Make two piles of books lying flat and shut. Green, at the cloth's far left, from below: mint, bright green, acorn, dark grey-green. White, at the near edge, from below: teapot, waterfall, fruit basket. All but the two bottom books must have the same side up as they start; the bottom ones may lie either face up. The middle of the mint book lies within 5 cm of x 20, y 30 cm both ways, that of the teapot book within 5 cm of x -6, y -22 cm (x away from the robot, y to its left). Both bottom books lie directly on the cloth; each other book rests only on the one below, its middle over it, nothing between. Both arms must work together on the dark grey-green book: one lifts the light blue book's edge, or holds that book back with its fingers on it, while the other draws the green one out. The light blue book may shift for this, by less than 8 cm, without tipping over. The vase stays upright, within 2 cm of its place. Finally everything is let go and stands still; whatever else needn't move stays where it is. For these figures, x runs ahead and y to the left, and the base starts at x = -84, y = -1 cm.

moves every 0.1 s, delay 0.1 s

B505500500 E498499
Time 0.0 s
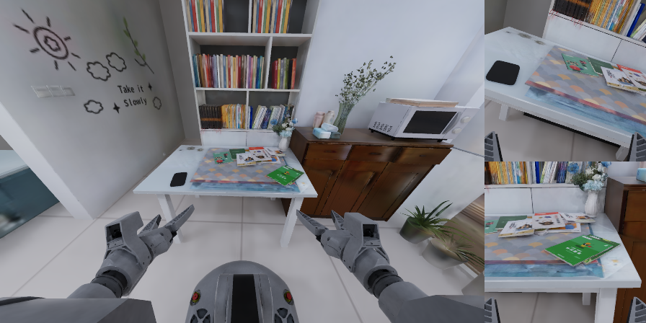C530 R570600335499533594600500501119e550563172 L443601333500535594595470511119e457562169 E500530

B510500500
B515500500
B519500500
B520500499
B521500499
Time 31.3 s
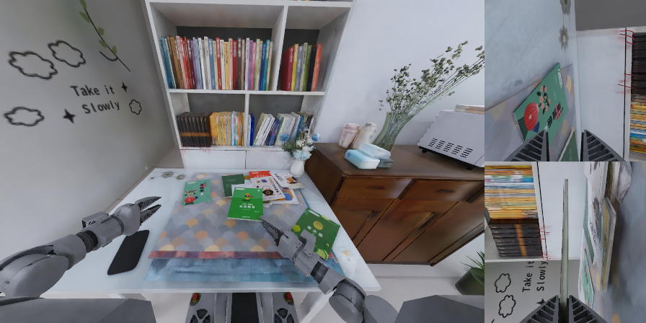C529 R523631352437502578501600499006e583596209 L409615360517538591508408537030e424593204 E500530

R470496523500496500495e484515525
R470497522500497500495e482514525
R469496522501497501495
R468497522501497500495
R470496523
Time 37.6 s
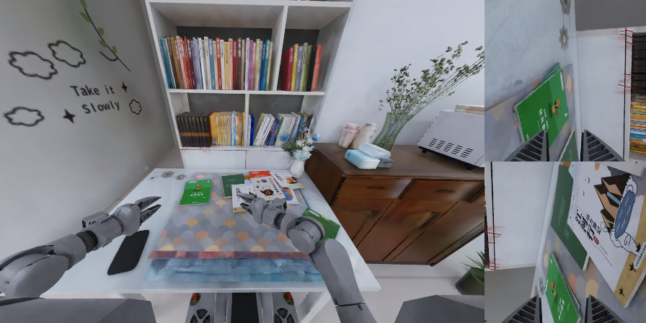C529 R503625372445537575523593471041e555605225 L409615360517538591508408537030e424593204 E500530

R533499489498507500500
R533499489498507500507
R536498490499507500507
R533499491499507500500
R533499493499508500500
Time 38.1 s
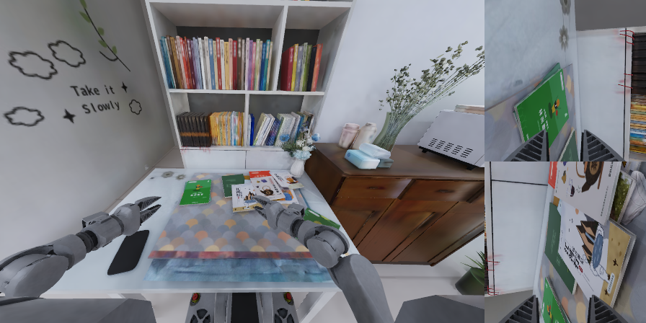C529 R520624367455539580520592467047e556602216 L409615360517538591508408537030e424593204 E500530

R536498495499509500500
R534499497499508500500
R534500498499508500505
R536501500499509500505
R534501501499509501500
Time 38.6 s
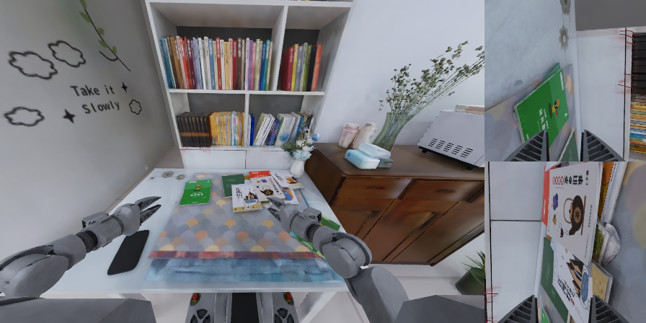C529 R537623365466540585516591463050e556600210 L409615360517538591508408537030e424593204 E500530

R535502503500509501500
R537502505500510501500
R536503505500510500500
R537504506500510500505
R538504507499510500505
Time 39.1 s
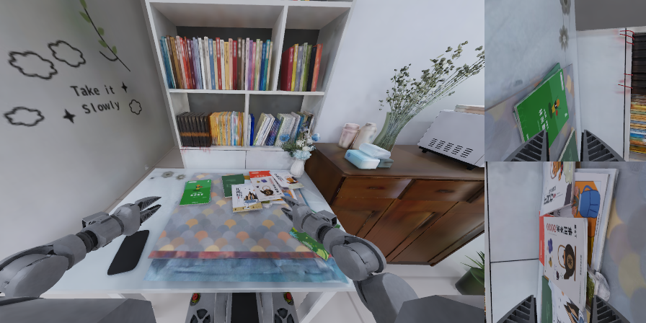C529 R554624367479541589510591461052e554599209 L409615360517538591508408537030e424593204 E500530

R538504508499510500500
R538502510500511500500
R539502510500511500500
R537501510501510500500
R538501510501510500505
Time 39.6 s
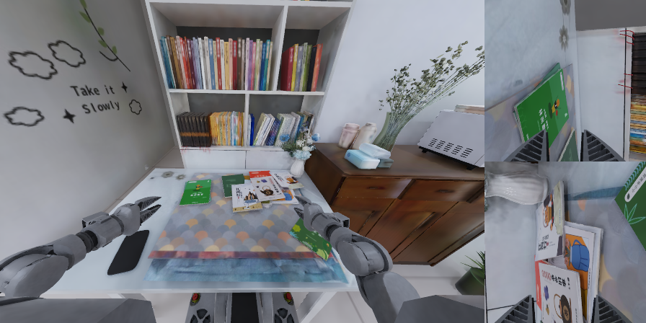C529 R572626370494542591504591458054e552600212 L409615360517538591508408537030e424593204 E500530

R538501510500511501505
R537501509500510500500
R536504509500510500500
R534506509500509500500
R525504507501507501500e506503507
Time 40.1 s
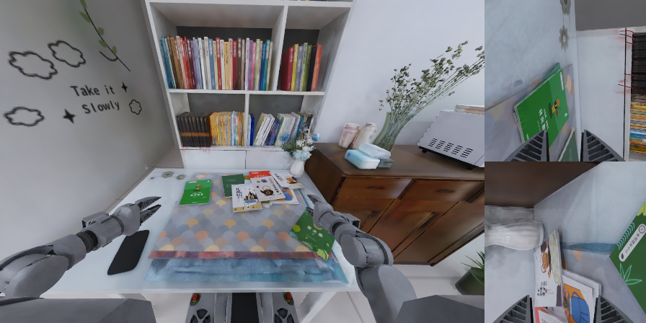C529 R590628373509543590497590458058e550602217 L409615360517538591508408537030e424593204 E500530

R519507506501505500500e507502503
R512511505500504500500
R510511504500503500500
R505505504
R503505502
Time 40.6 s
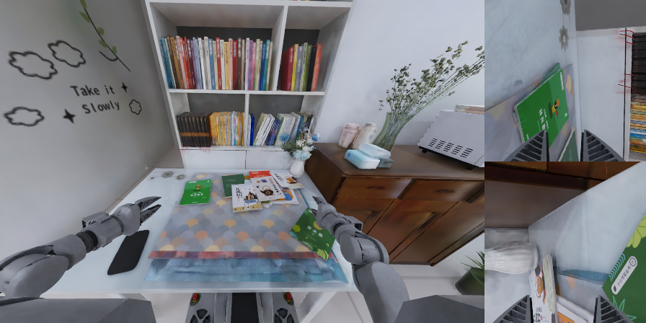C529 R597633375515543589494590458058e551603220 L409615360517538591508408537030e424593204 E500530

R503505502
R502507501
R502506501e505500498
R502505501e505500498
R500506501
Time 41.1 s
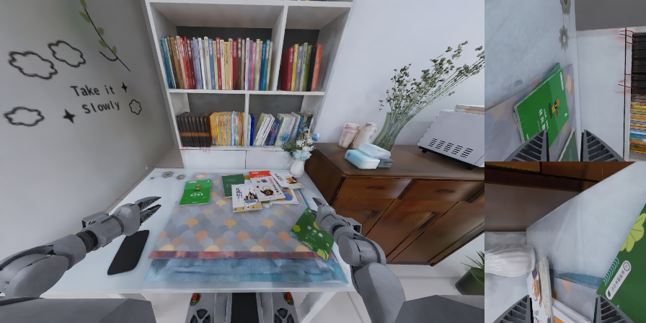C529 R598636375515542589494591458058e552603220 L409615360517538591508408537030e424593204 E500530

R499507500
R499506500
R500504500
R500502500
hold
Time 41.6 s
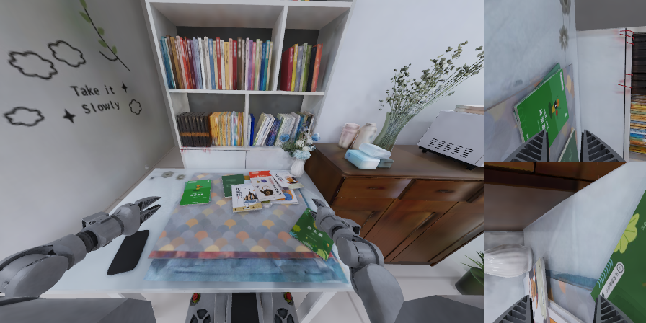C529 R598638375515542589494591458058e553603219 L409615360517538591508408537030e424593204 E500530

hold
R499503501
R499506501
R500505500
R500504500
R500504500
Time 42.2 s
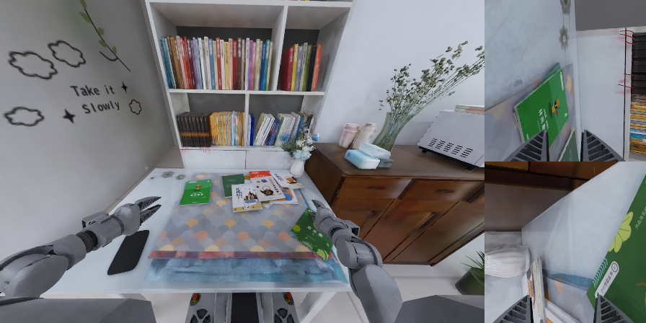C529 R598639375515542589493591458058e552603219 L409615360517538591508408537030e424593204 E500530

R500504500
R500505500
R499505500
R499505500
R500505501
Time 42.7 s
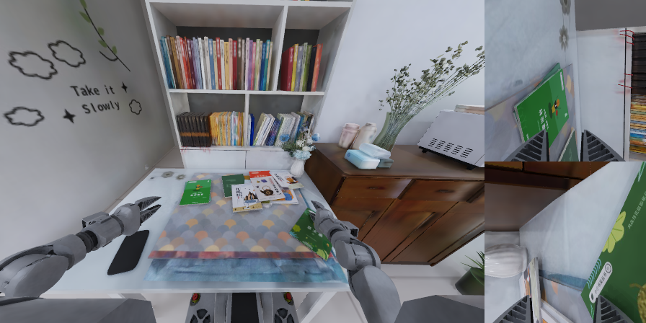C529 R598641375515542589493591459058e552603219 L409615360517538591508408537030e424593204 E500530

R500506500
R500505501
R500504500
R500500500
hold
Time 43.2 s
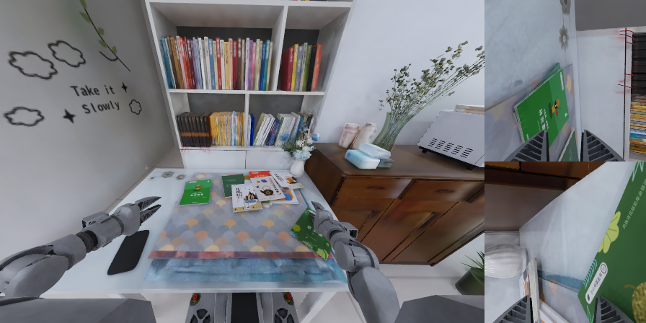C529 R598642376516541590493591459058e552603219 L409615360517538591508408537030e424593204 E500530

hold
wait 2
R500503498
R500506497
R499507494
R498510491
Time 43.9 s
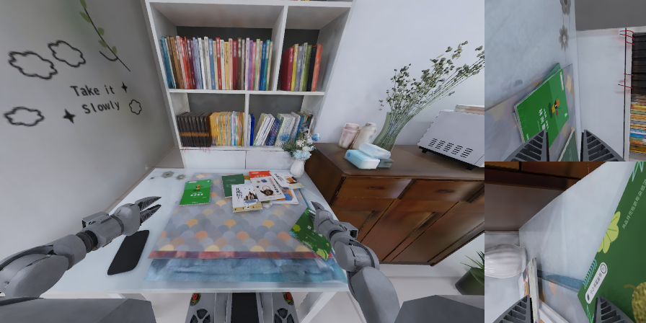C529 R598642375516541590493591459058e552603219 L409615360517538591508408537030e424593204 E500530

R496509484
R494509477
R493509473
R493509473
R493509473
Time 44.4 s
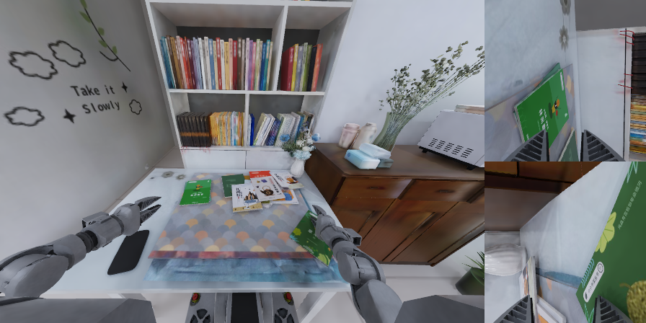C529 R597642368516540590494592460057e551600212 L409615360517538591508408537030e424593204 E500530

R493509473e501488474
R492509473e502487474
R494509473
R494509472
R494509472
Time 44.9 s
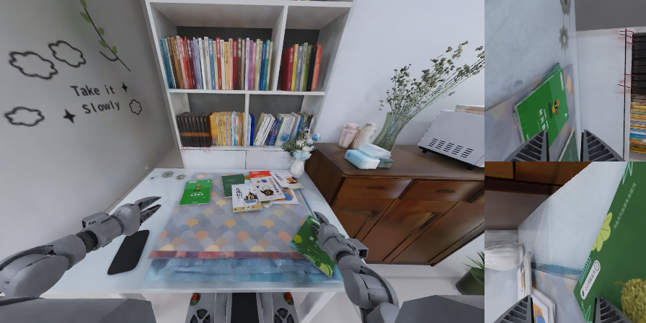C529 R594643358516540590494592460057e550595201 L409615360517538591508408537030e424593204 E500530

R494509472
R494509472
R494509472e503483476
R493509473e505482477
R494509472
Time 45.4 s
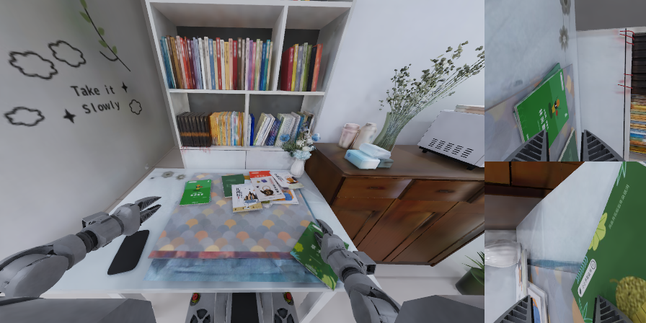C529 R592643347516540590494592461057e549587192 L409615360517538591508408537030e424593204 E500530

R494509472
R494509472
R494509472
R494509472
R494509472e504479481
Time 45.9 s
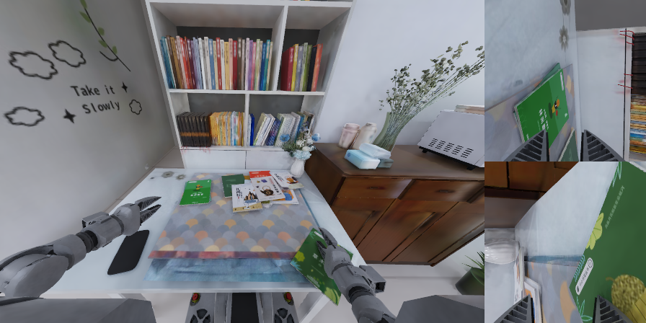C529 R589643336516540590494592461056e548579183 L409615360517538591508408537030e424593204 E500530

R494509472e505478481
R494509471
R494509471
R494509471
R495508472
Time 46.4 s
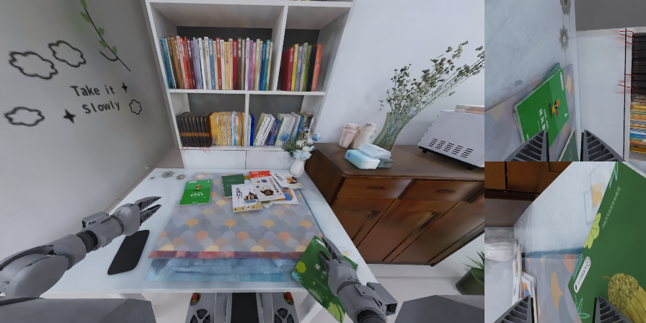C529 R587643326516540590494592461056e548570176 L409615360517538591508408537030e424593204 E500530

R494509472
R493495472e503470483
R493480473e504461480
R495479469500500500500
R494485465503500499500
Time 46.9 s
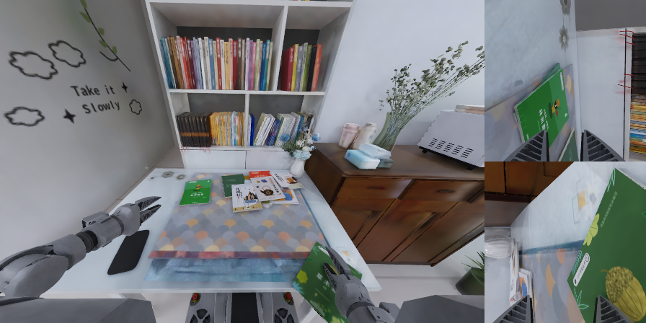C529 R584639314515541590494591459058e548557169 L409615360517538591508408537030e424593204 E500530

R495495471
R494499470501500500494
R492497467503500500494
R493500470
R493502469501500500500e504479495
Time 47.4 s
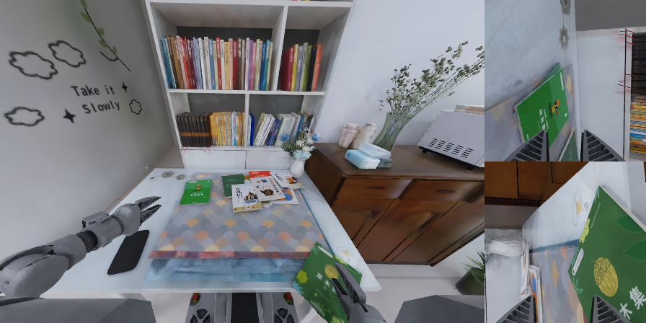C529 R582635299516537591495593464052e546543164 L409615360517538591508408537030e424593204 E500530

R492501466503500500500e505480495
R495503468
R496504468502501499491
R495503468503501499491
R495504469503500499500
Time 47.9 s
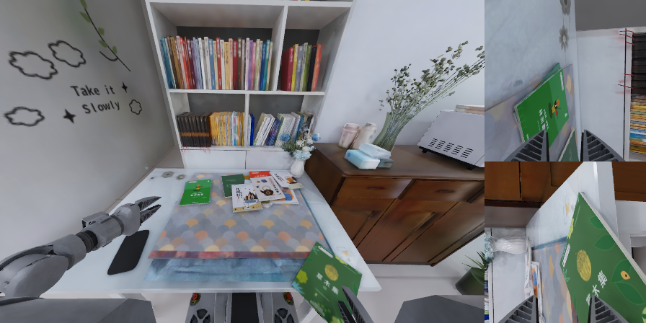C529 R579636284517533593495595468045e547536163 L409615360517538591508408537030e424593204 E500530

R497502481
R496502485
R496501485502500500500
R495501485e505499499
R496501488e506499499
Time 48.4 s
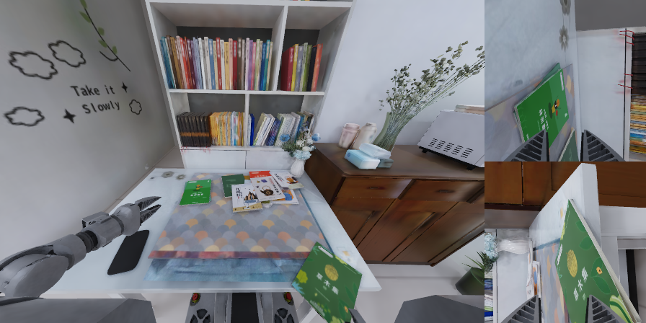C529 R577638275517530594496595470042e546534163 L409615360517538591508408537030e424593204 E500530

R499500491502500500500
R499500492
R499499494
R499498496
R499499495
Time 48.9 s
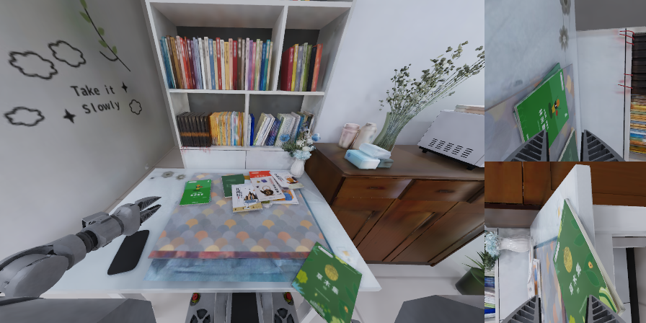C529 R576638270517529594496596472042e548534163 L409615360517538591508408537030e424593204 E500530

R499499494
R499499495
R500499497
R500498499
R500498499
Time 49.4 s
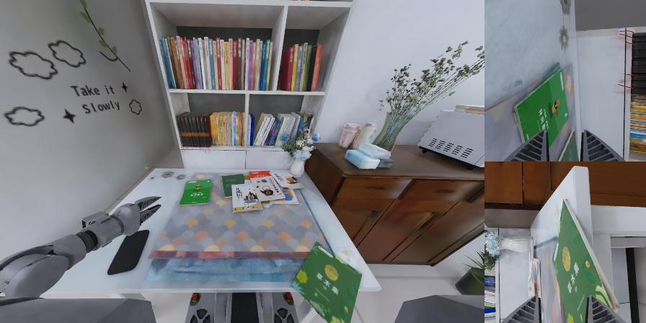C529 R576638269517528594496596472042e548534163 L409615360517538591508408537030e424593204 E500530

R500498499
R500498499
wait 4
R496502489502499500500
R492504478503498500500
R492513483505498500495
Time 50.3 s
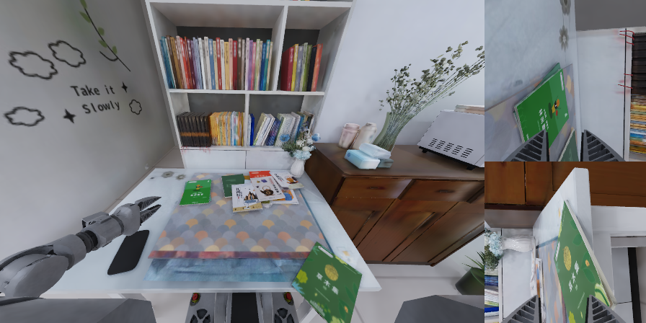C529 R575638265517527595496596474042e548535163 L409615360517538591508408537030e424593204 E500530

R495519493507498499495
R498522506508498498500
R501523513508499498500
R503516518507499499500
R503510520506500499500
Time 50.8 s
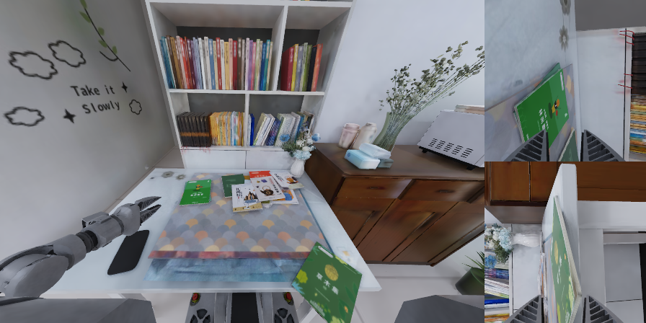C529 R574648263515516598498599484037e549550166 L409615360517538591508408537030e424593204 E500530

R504504521504500499500
R505501522503500499500
R506499521
R506499521503500499500
R505498514503500498488
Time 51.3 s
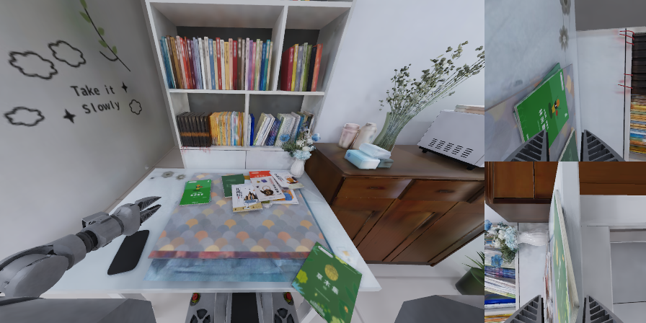C529 R574650271515511598498599489037e549557169 L409615360517538591508408537030e424593204 E500530

R504498508503500498488
R503497504503500499484
R503496503503500499491
R503497502503500499490
R503498502
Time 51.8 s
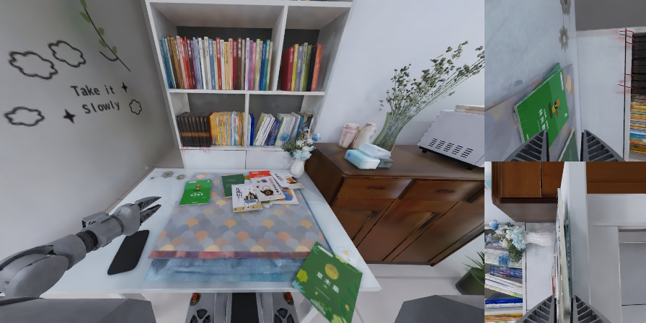C529 R575649273515507599498600493012e549560170 L409615360517538591508408537030e424593204 E500530

R503499503502500499490
R503498503502500499494
R503483506503500499495
R503467509504500499495
R503461507504500499495e494477491
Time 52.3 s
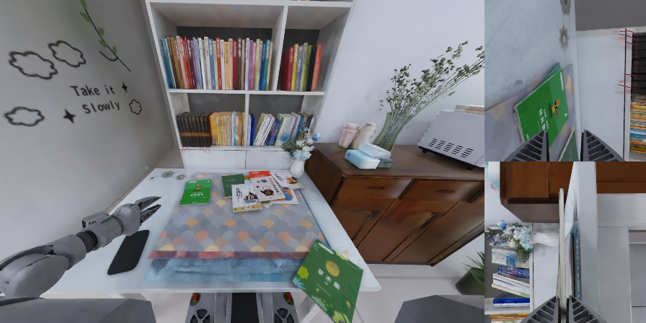C529 R575644275515503599499600497006e549560170 L409615360517538591508408537030e424593204 E500530

R502461505503500498495e493476492
R501476502
R500492500
hold
hold
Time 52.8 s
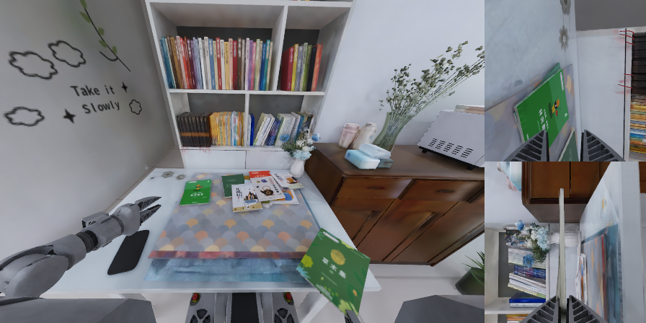C529 R576633277515500599500600500006e548553167 L409615360517538591508408537030e424593204 E500530

hold
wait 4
R494499513500496500495
R487498526500491500495
R483497532501489501495
R481496534501488501495
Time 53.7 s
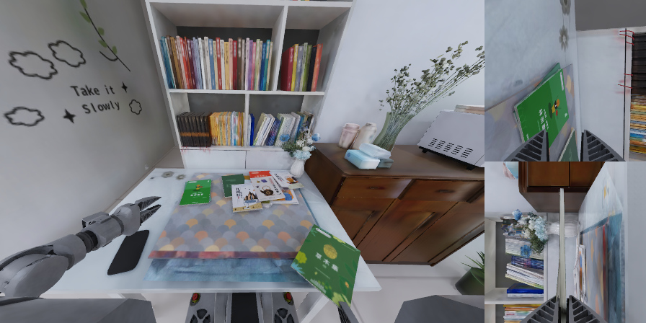C529 R573633283508500600501600500006e551554167 L409615360517538591508408537030e424593204 E500530

R480496536501488500495
R481495535501489500495
R481496535501489501495
R481496535501488501495
R481495534501488501495
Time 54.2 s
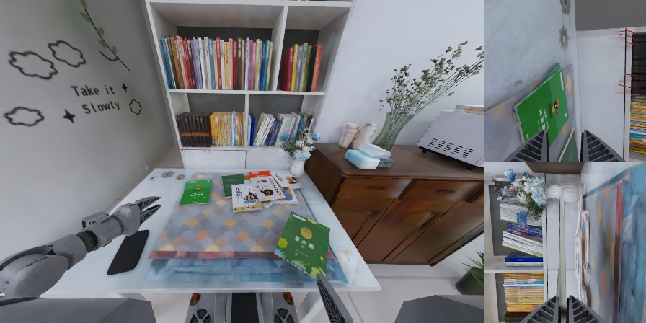C529 R564632299489501599501600499006e560561169 L409615360517538591508408537030e424593204 E500530

R481495534501488501495
R481495535501488501495e517524514
R481495535501489501495e516525517
R480494535501489501495
R480494535501489500495
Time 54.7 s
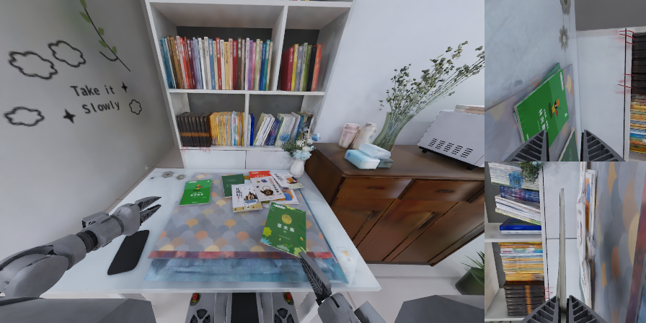C529 R555631315470501595500600499006e570570175 L409615360517538591508408537030e424593204 E500530

R480494534502489500495
R478494533501490501495
R478496532501490501495
R478496530501491501496
R476496529501492500495
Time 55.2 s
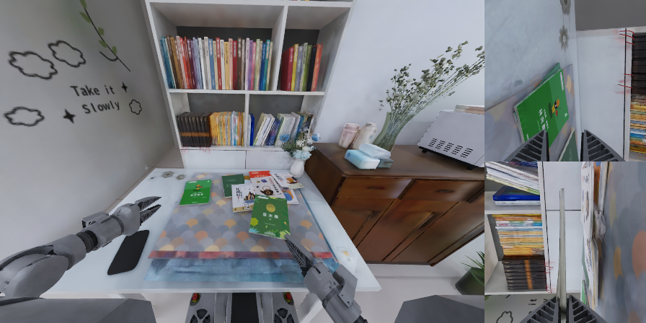C529 R546630330455500589501600500006e578581185 L409615360517538591508408537030e424593204 E500530

R473496529500492501496
R475496527500492501495
R473496526501493501495
R471497526501493500496e497520528
R473496525500494500495
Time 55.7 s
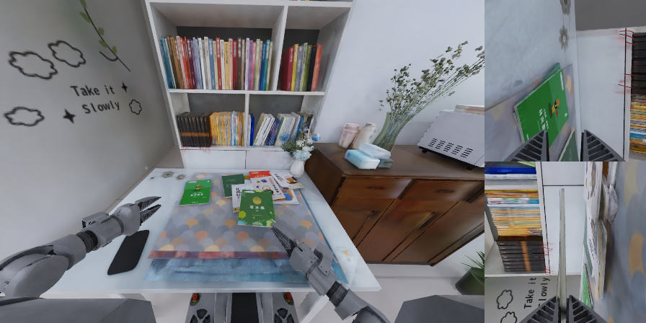C529 R534630343444501583501600500006e581590198 L409615360517538591508408537030e424593204 E500530

R472496524500495501495
R468497523500495501496
R470496522500496501496
R470496521501497501496
R467497520501497501496
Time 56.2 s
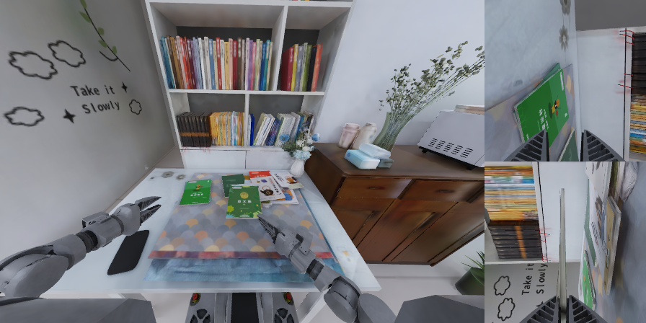C529 R520630354438501579501600499006e578598209 L409615360517538591508408537030e424593204 E500530

R468498520500497500496
R470497521
R468497520500499500496
R468497519
R468497520500498500496
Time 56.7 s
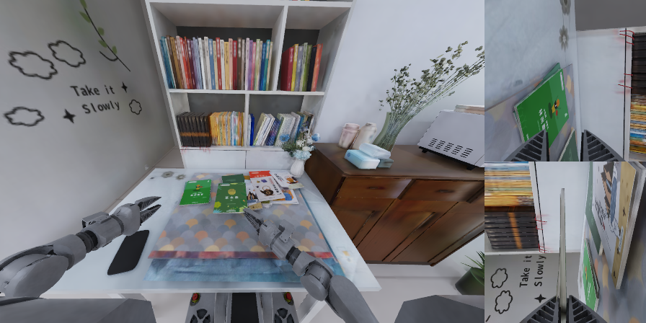C529 R504631362435502576502600498006e571603218 L409615360517538591508408537030e424593204 E500530

R467498520
R468497520e479506522
R467497519500499501496
R466496520500498501496
R467496519
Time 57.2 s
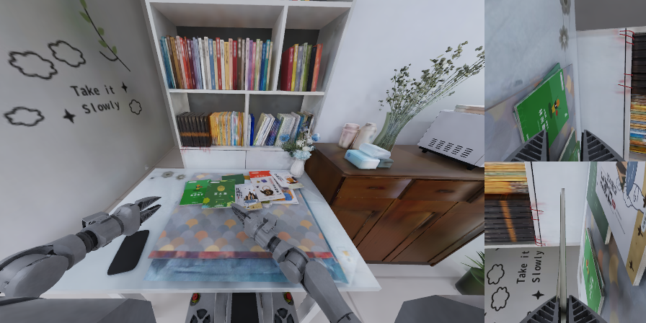C529 R489631370434503575502600498006e562605227 L409615360517538591508408537030e424593204 E500530

R468497519501499500496
R466497519500498500496
R467497519
R467496520500498500496
R466498519
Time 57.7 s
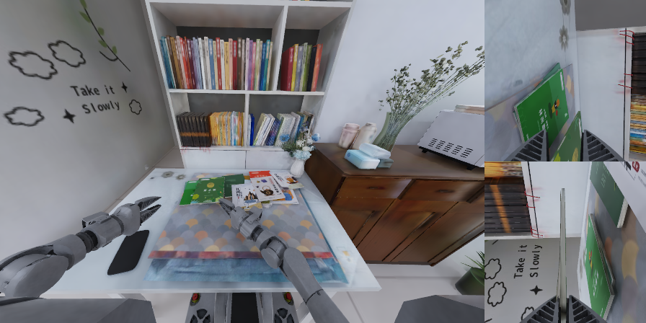C529 R473632379432504573503600497006e554606238 L409615360517538591508408537030e424593204 E500530

R468497518e477496523
R468499518500499499496e476495523
R466499519499498499496
R476498514
R481502512498499498496
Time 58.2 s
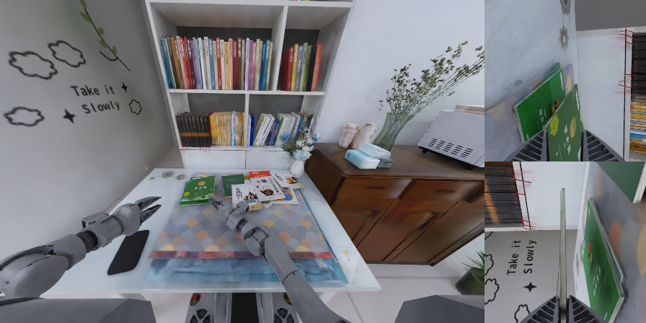C529 R458633387430507571505600496006e544604248 L409615360517538591508408537030e424593204 E500530

R480509512497499497496
R481511511496499496496
R486513510495499495496
R491507506495500495514
R493501503496500495510
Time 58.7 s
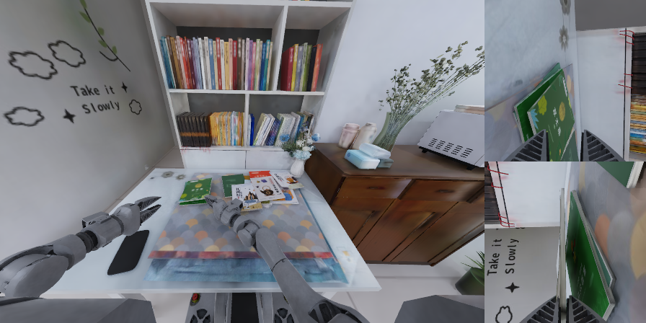C529 R452640391431517570512599488006e540602255 L409615360517538591508408537030e424593204 E500530

R496504501495499494512
R497509499494499494500e503500504
R498507498494499495507
R501508500495500494505
R505504497496500496505
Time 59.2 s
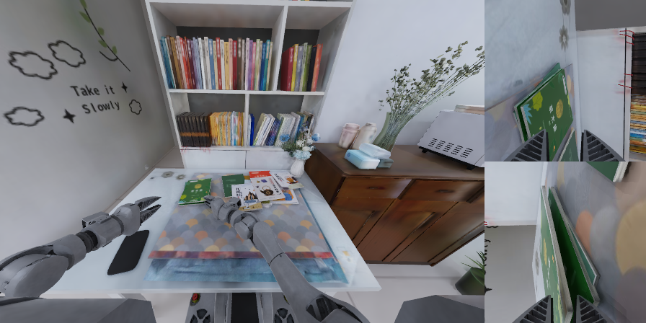C529 R451644391433531568522595478021e539602255 L409615360517538591508408537030e424593204 E500530

R506499492497500497500
R509499487
R511500485498499499500e512506488
R513495483498499499505e513506486
R513489482499499499505
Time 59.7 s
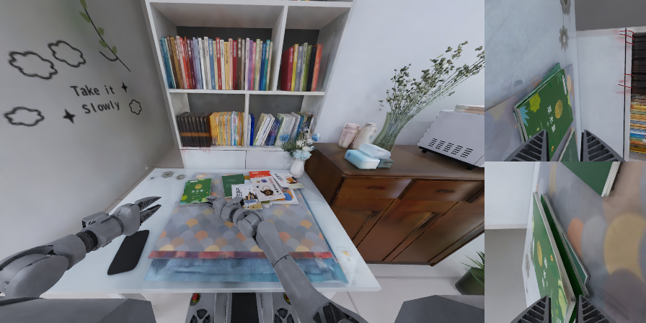C529 R456643388435536567525593475024e541603252 L409615359517538591508408537030e424593204 E500530

R510470482501499501505
R509454486502499502500
R503468491
R500491495
R499503496
